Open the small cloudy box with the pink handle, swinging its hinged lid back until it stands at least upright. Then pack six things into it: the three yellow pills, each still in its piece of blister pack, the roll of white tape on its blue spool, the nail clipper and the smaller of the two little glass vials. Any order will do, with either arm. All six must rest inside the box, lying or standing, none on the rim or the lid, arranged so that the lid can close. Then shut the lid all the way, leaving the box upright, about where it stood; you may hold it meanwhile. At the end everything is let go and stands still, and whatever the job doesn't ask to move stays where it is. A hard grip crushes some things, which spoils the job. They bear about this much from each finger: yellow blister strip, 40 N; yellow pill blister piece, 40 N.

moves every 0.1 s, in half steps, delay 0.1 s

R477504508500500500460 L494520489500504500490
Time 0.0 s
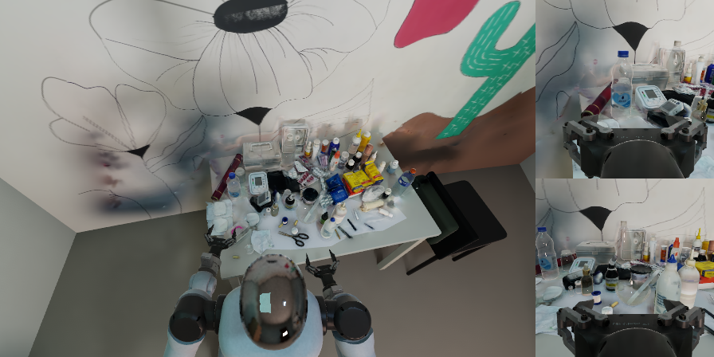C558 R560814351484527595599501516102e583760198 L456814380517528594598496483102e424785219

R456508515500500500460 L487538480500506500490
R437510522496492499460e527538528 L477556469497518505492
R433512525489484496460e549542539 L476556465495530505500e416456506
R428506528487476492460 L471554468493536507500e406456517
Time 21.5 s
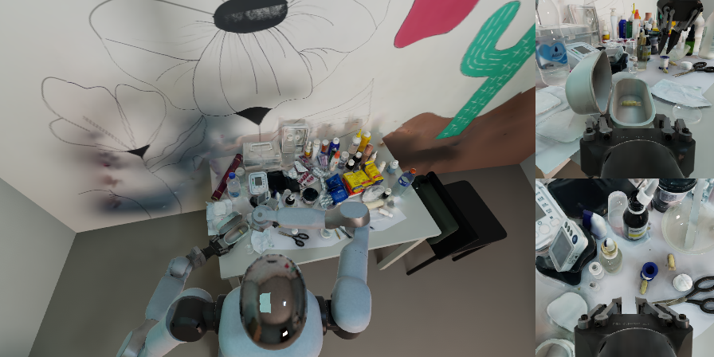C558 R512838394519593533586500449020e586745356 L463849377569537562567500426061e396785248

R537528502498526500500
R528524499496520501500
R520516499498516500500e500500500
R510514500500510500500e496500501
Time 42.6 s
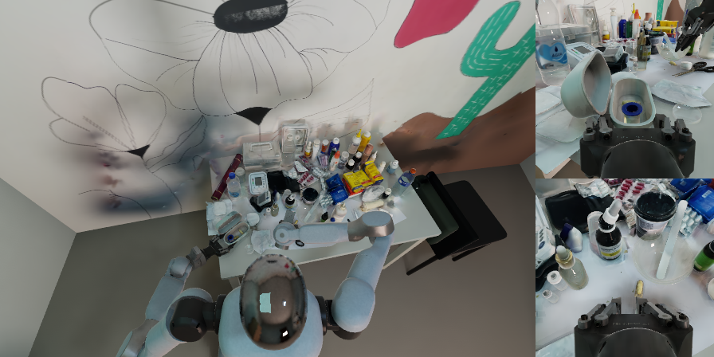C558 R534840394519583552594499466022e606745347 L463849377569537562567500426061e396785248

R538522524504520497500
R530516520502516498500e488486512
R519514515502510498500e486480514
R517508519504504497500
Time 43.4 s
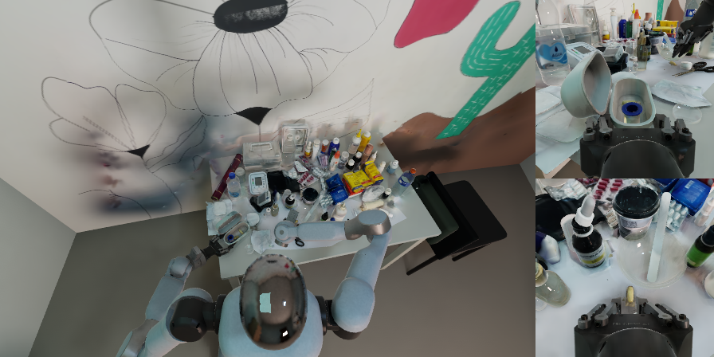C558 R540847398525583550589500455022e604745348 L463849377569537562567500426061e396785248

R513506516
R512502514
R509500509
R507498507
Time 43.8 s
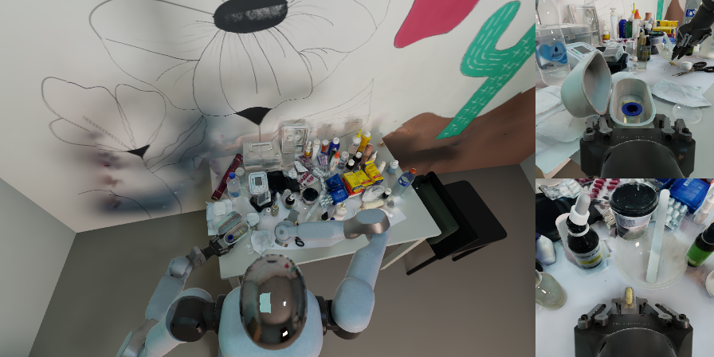C558 R541849399526583550589500454022e603744349 L463849377569537562567500426061e396785248

R507498507
R507498507
R507498507
R505498505
R503498504
R502498502
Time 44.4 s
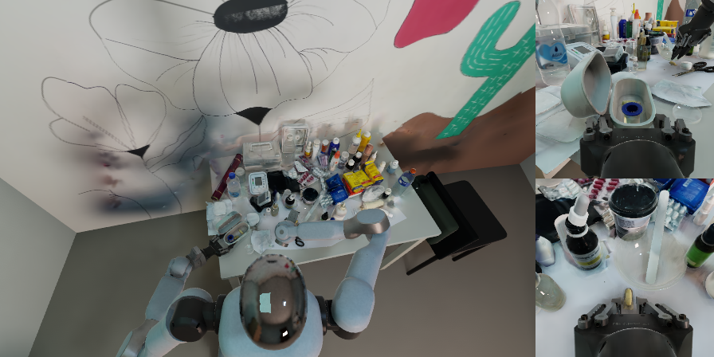C558 R542849399526583550589500454022e603744349 L463849377569537562567500426061e396785248

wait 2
R501504504
R503510504
R503514504
R500518498
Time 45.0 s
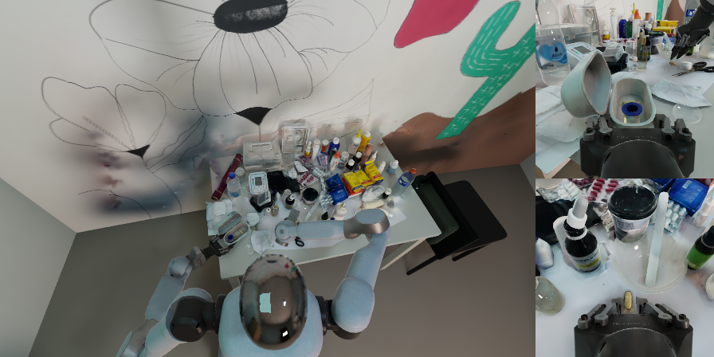C558 R542849400527582550588500453022e603745349 L463849377569537562567500426061e396785248

R498518498
R498518498
R500518498
R500514498500500500485
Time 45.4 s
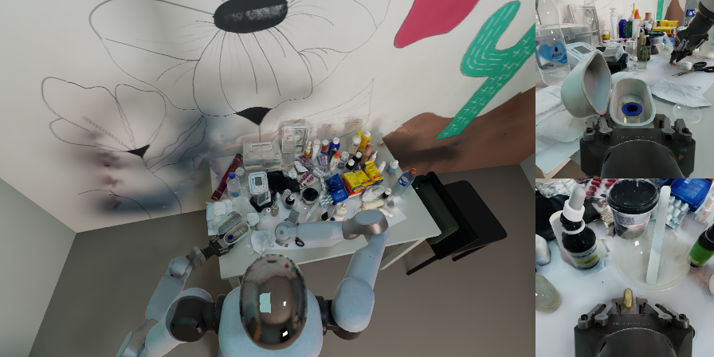C558 R543852400527582550588500453022e602746349 L463849377569537562567500426061e396785248

R498510498500500500485
R498506498498500502490e495494505
R497504496e497492505
R499504496
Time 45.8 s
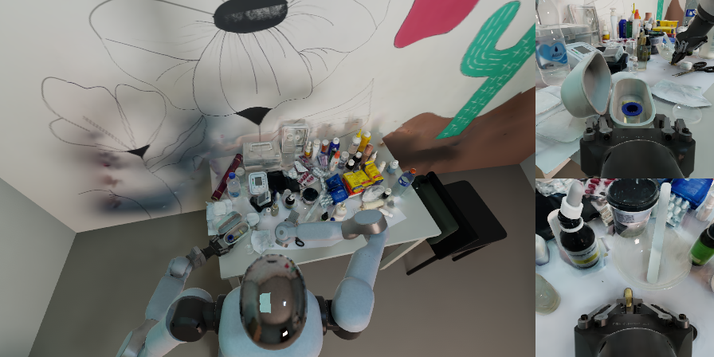C558 R543853400527582550588500453009e602746349 L463849377569537562567500426061e396785248

R499504496
R499504496
R499504496
R499504496
R499504496
R492490499
R487474504500498500500
R455452499498486500500
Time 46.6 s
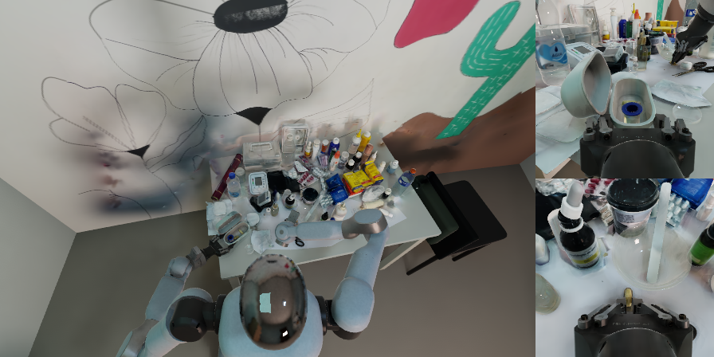C558 R542852400527582550588500453009e601745350 L463849377569537562567500426061e396785248

R428438493496476501500
R411434486494466501500
R412436484494462499500
R419444485494464501500
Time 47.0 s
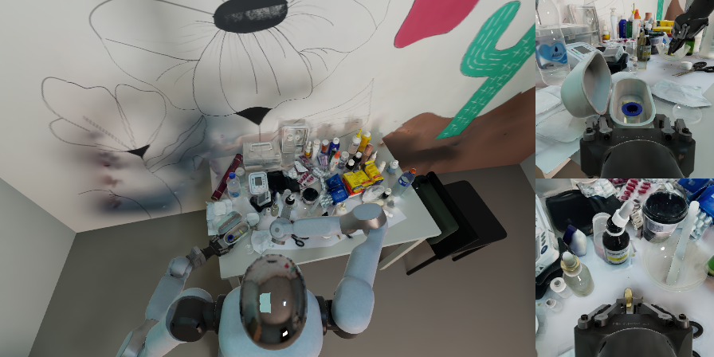C558 R529841399518584551595498470009e599738352 L463849377569537562567500426061e396785248

R425450486496464501500
R431460485496466501500e482458513
R432466483494466501500e480462511
R433476485494466499500
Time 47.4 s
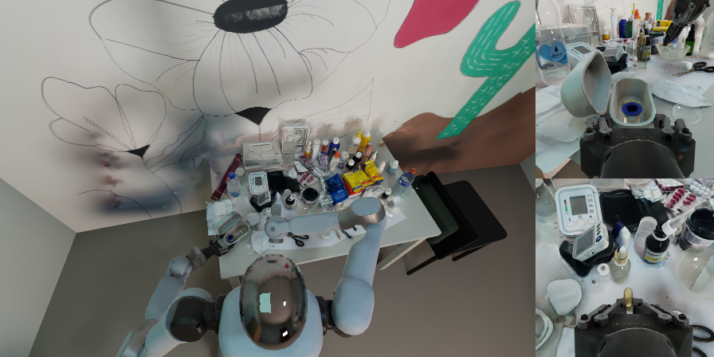C558 R515833395505586551600497495009e595731355 L463849377569537562567500426061e396785248

R432488483494466501500
R426498484494466501500
R431504485496468499500
R429508485496468501500e475520508
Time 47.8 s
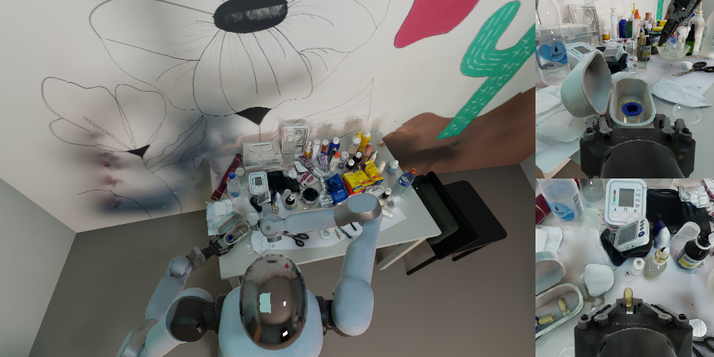C558 R501831392494588547598497519009e591728357 L463850377569537562567500426061e396785248

R430510483494468501500e479526505
R432516481492470501500
R428514483494470501500
R432518483496472499500
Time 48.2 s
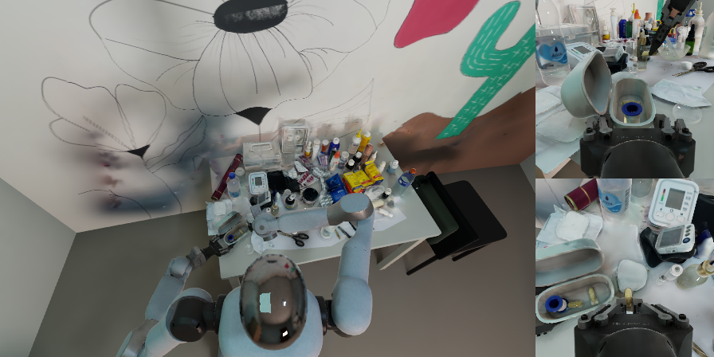C558 R487833388484590541591498541009e585731358 L463850377569537562567500426061e396785248

R434524482496472499500e466540503
R438534482496474499500e470550501
R444540481494480501500
R463526486496488501500
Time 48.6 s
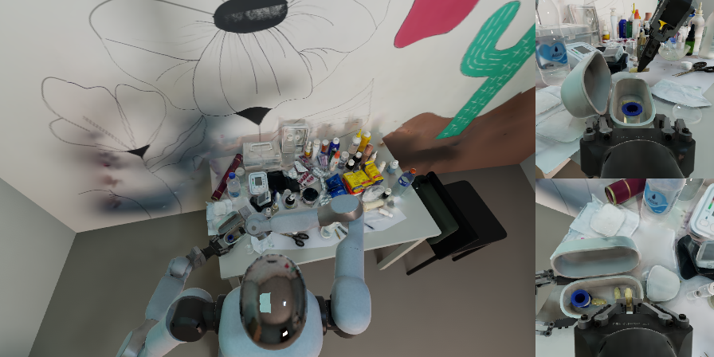C558 R475838385477591535581498558009e578737360 L463850377569537562567500426061e396785248

R480528491496492501500
R483532493498492500500
R485536492498492498500
R486528490498492498500
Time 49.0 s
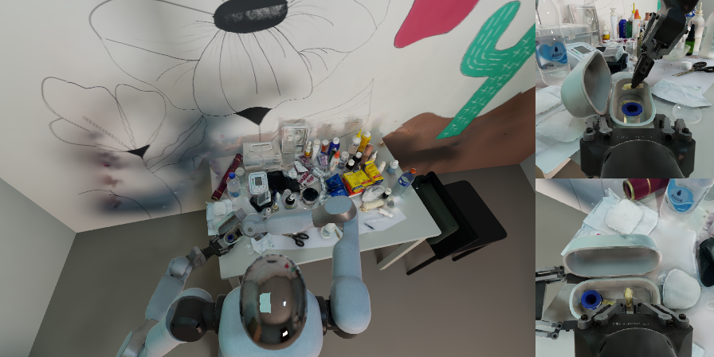C558 R470843384475591532577499563009e574740360 L463850377569537562567500426061e396785248

R493516495e497516496
R497516496e501518496
R497516496
R500518498
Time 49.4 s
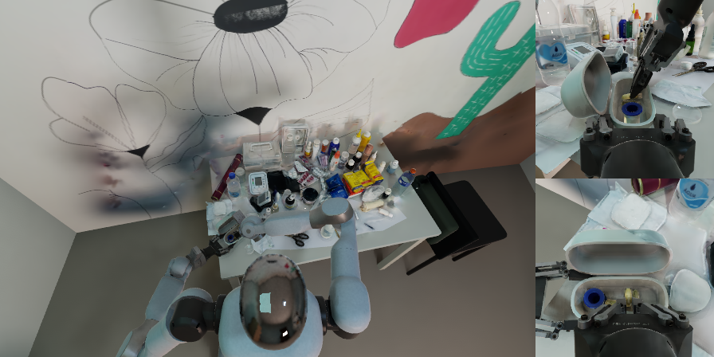C558 R469847383475592531576499565009e572742359 L463850377569537562567500426061e396785248

R499518496
R499518494
R497514494
R497510496498500502506
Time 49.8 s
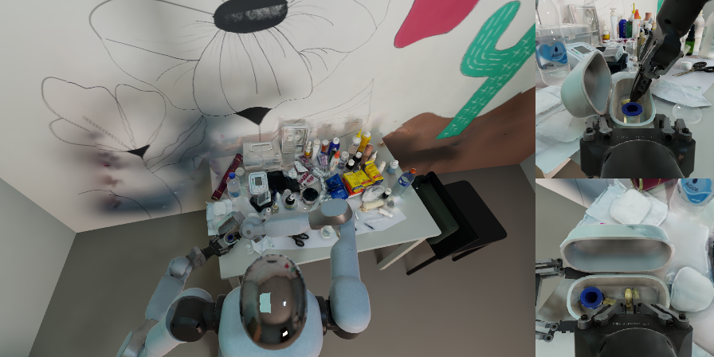C558 R469850384475592531576499565009e572744359 L463850377569537562567500426061e396785248

R497506496498500502506
R501504496498500500505
hold
hold
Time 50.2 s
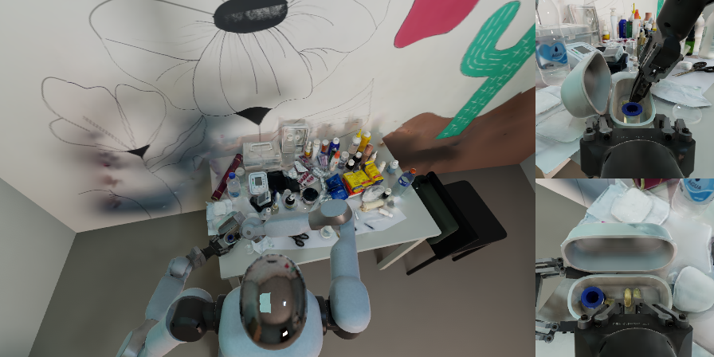C558 R468850383474591531576499566014e572744359 L463850377569537562567500426061e396785248

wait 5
R500478502
R503456504
R523426527502500502513
R545414541502500502513
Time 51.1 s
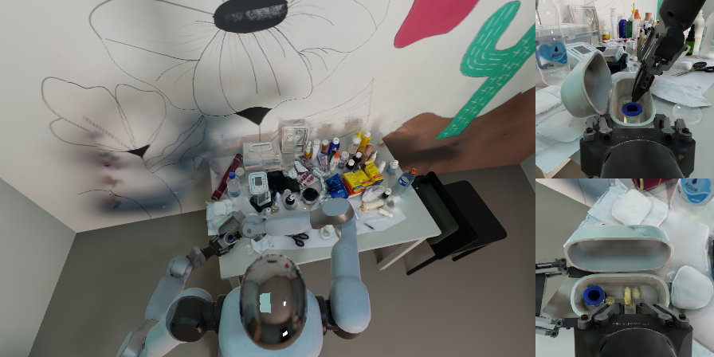C558 R470846383474592529576500566016e574742359 L463850377569537562567500426061e396785248

R557426552504516501509
R552442548504530501500
R549464539504536501500
R547472541506538501500
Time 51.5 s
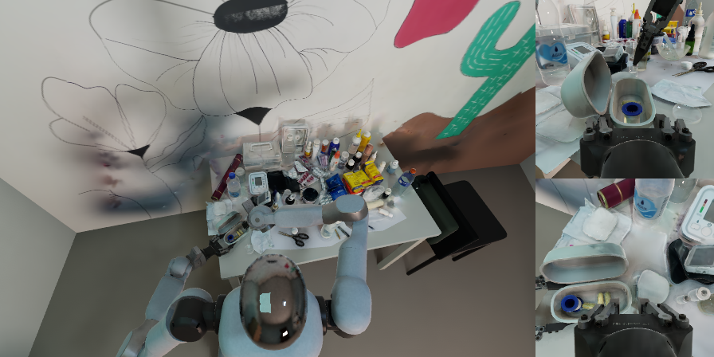C558 R481834392478591534584500554026e583735359 L463850377569537562567500426061e396785248

R545486537504538501500
R542492536504538501500
R546504535504538501500
R546510533504538501500e513538490
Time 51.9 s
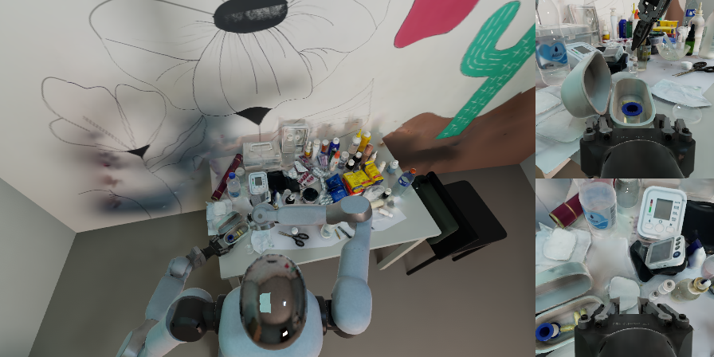C558 R490831400488590542596499529026e586736358 L463850377569537562567500426061e396785248

R543520529502534502500e509542491
R530524523502528502500
R526520522502522500500
R517514516502514500500
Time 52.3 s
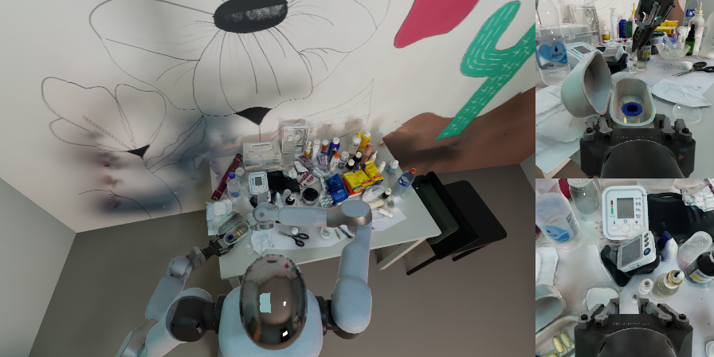C558 R498835405498589545600499507026e587742356 L463850377569537562567500426061e396785248

R509514509502508502500
R505516505500506502500
R505516503500506500500
R505514505
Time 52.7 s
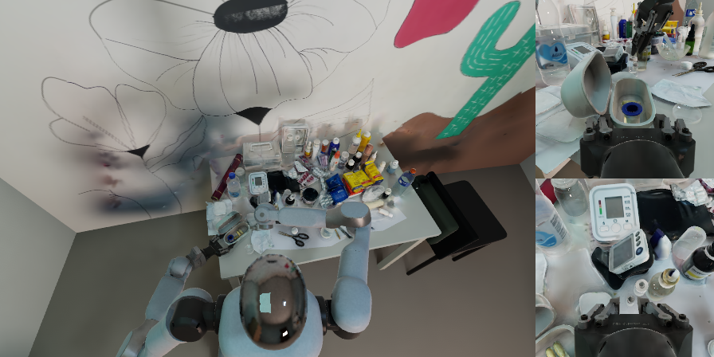C558 R500838407500589546600500500026e587745356 L463850377569537562567500426061e396785248

R502514502502504500500
R503514504
R500514502500504500500
R500506502
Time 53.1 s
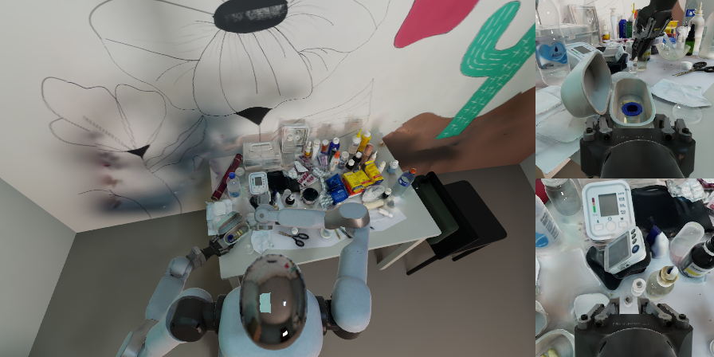C558 R501841408501589546600500498026e586746355 L463850377569537562567500426061e396785248

hold
hold
hold
R498510500
R496518501
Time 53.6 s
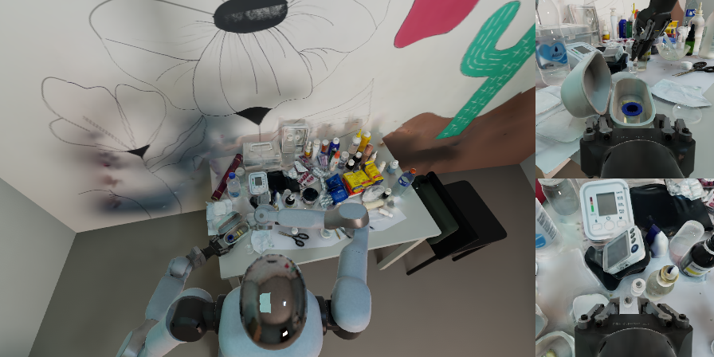C558 R501842408502589546600500496026e586747355 L463850377569537562567500426061e396785248

R496522499
R496518501
R498512500
R500510500
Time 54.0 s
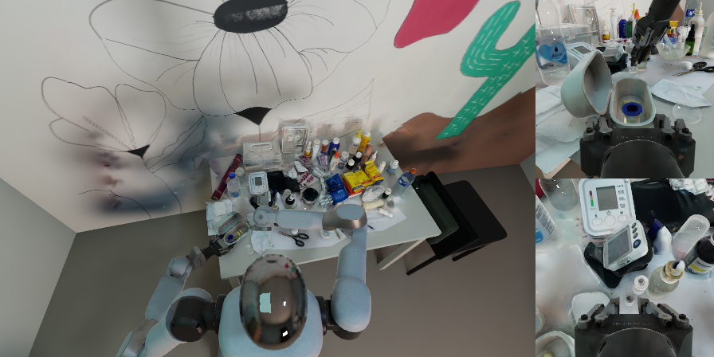C558 R501845408502589546600500496026e585749355 L463850377569537562567500426061e396785248

R498512500
R498516500
R498512500500498500483
R500506502500498500483
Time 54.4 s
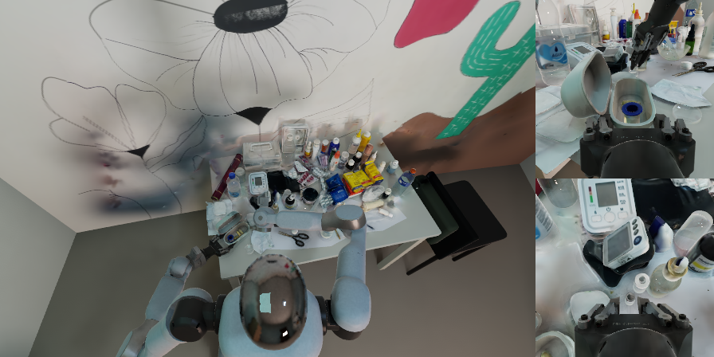C558 R501848408502589546600500496024e584750355 L463850377569537562567500426061e396785248

R500502502502500500487
R500500502502500500495
R500500500500500500495
R500500500500500500495
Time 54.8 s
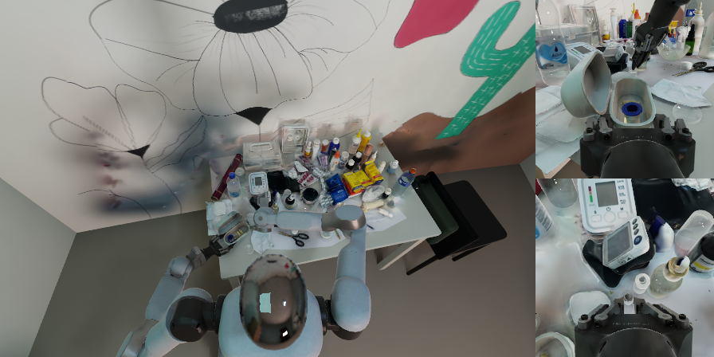C558 R501848408502589546600500496015e584750355 L463850377569537562567500426061e396785248

R500500500500500500504
R500484498
R500470498
R481442483500494500500
R466424465500488500500
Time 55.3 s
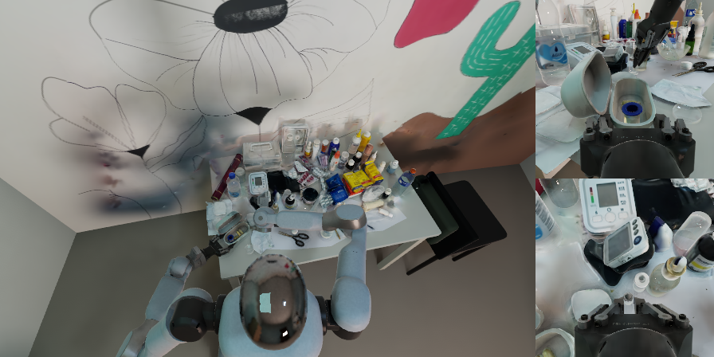C558 R500845406502589546600499497015e585748355 L463850377569537562567500426061e396785248

R448430456502480502500
R444444456502478502500
R441466459500478500500
R436478466500478502500
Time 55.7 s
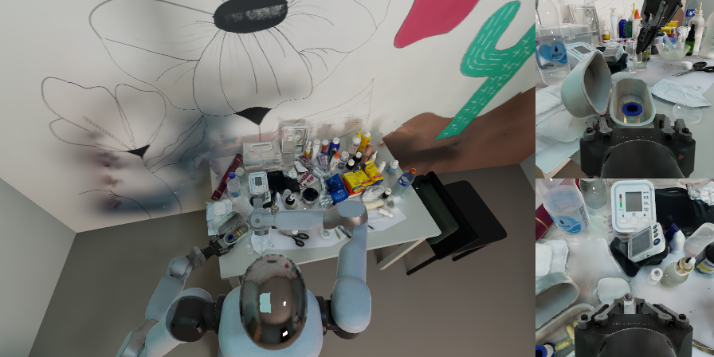C558 R491834398496589546600499510015e583744357 L463850377569537562567500426061e396785248

R436498468500480502500
R436510470502480500500
R443528475502482500500
R457536483500486500500e471534497
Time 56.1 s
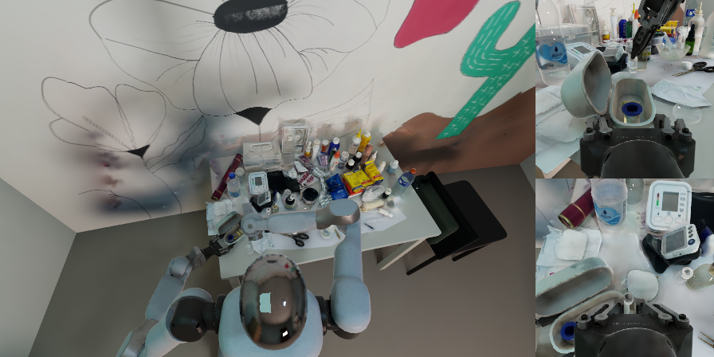C558 R479834392489588545597500524015e577744358 L463850377569537562567500426061e396785248

R472532490498492500500e483534493
R481528495498496500500
R488526500
R496526501500498500500
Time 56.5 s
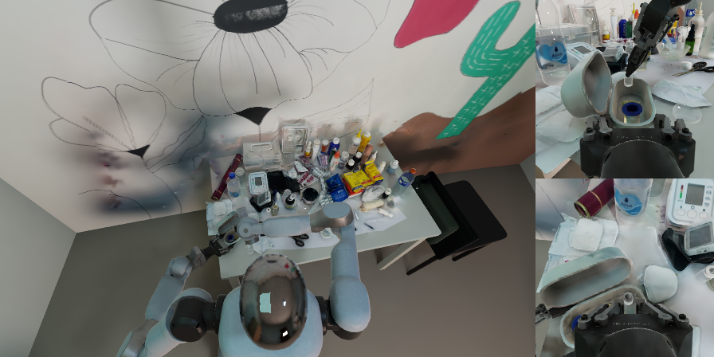C558 R474839390487589544596500529015e573749358 L463850377569537562567500426061e396785248

R498522500e503526491
R498518502e502528489
R498516500500500500500
R498508502
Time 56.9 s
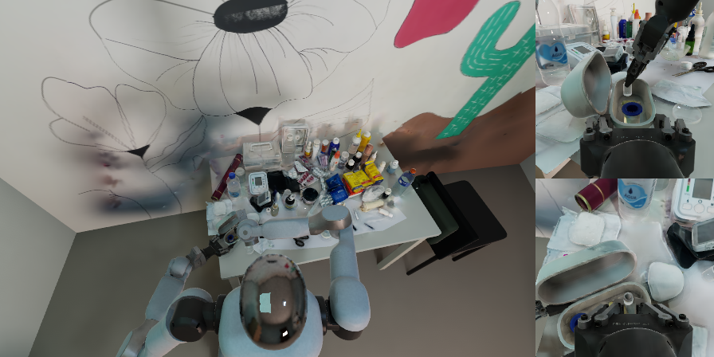C558 R473844389486589544595500531015e572753356 L463850377569537562567500426061e396785248

R498508502
R498512500e505522491
R500512500e504524489
R502506500500500502514
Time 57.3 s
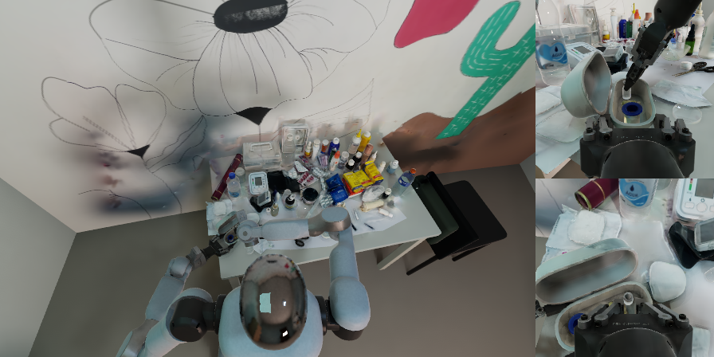C558 R472846390486589544595499532015e572755356 L463849377569537562567500426061e396785248

R503502504500500502507
hold
hold
hold
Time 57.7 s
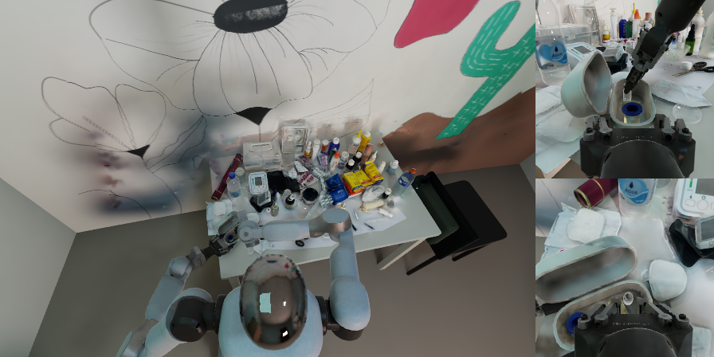C558 R473847389485589544595500532022e573757355 L463850377569537562567500426061e396785248

hold
R500476502500498500500
R500452502
R524424500504482497500
R548412494505468495500
R567420491507464495500e596442493
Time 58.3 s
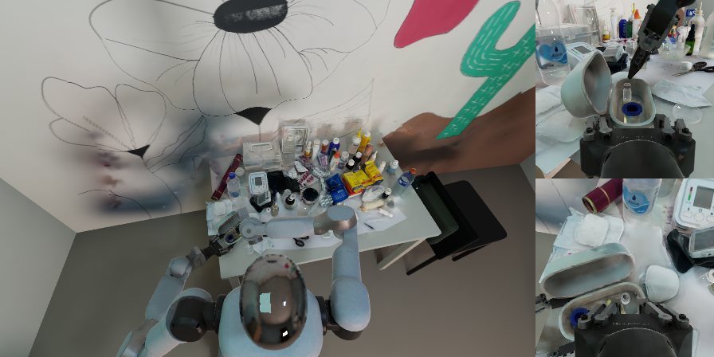C558 R476837388483589543592498540022e579751356 L463850377569537562567500426061e396785248

R569430487505462495500e597440484
R568446483503464495500
R565450491507468495500
R563462486505466493500e569418477
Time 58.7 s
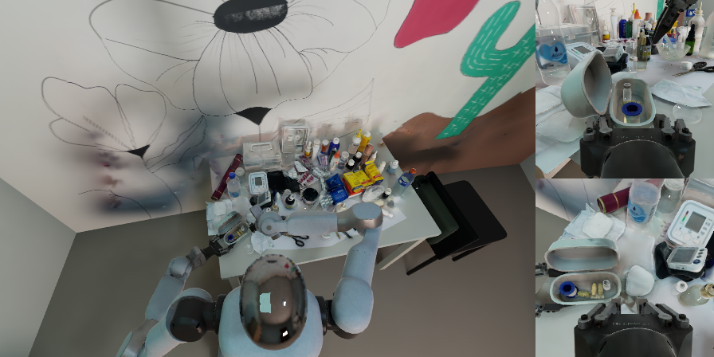C558 R489825386475588540578494562022e597739353 L463850377569537562567500426061e396785248

R563464486505464493500e565408473
R569464491507464493500
R571472488505464493500
R569480487505464493500
